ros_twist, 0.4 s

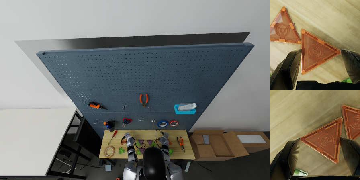R 320 -168 41, 36 -18 -92, -54 -84 -5, 59. L 314 194 37, 32 20 -93, 57 -82 3, 59. Camera -51 79 1237, 69 5 -73, 3 -100 -4

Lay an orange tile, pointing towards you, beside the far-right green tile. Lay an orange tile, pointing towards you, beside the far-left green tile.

right_twist: {linear: {x: 0.001, y: 0.083, z: -0.020}, angular: {x: 0.03, y: -0.02, z: 0.16}}
right_gripper: {position: 0.049}
left_twist: {linear: {x: 0.005, y: -0.084, z: -0.020}, angular: {x: -0.06, y: -0.03, z: -0.06}}
left_gripper: {position: 0.053}
